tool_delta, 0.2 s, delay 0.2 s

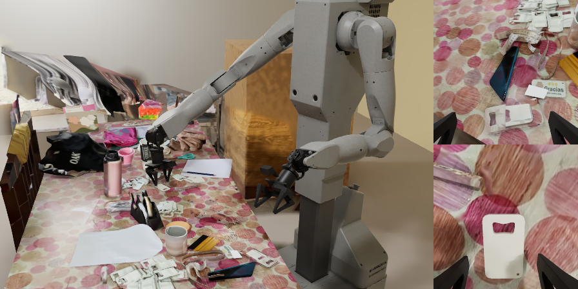R -251 855 1860, 12 98 -12, -72 1 -69, 65. L 165 711 1340, -59 58 -56, -57 19 80, 89. Base. Camera 889, 0 34 94, 100 0 0

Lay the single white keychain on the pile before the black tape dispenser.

R499500511500500500499 L500500500 B500500500
